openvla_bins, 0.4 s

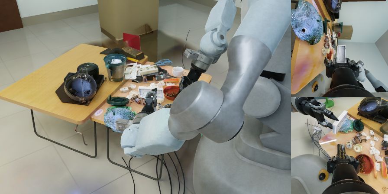R 144 25 1178, -41 81 41, -32 -55 77, 28. L 41 -10 1075, 24 -50 83, -2 -86 -51, 46. Camera 743, 0 -82 -57

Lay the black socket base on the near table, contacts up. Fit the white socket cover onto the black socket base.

128 128 128 128 128 128 25 126 125 127 140 131 132 79
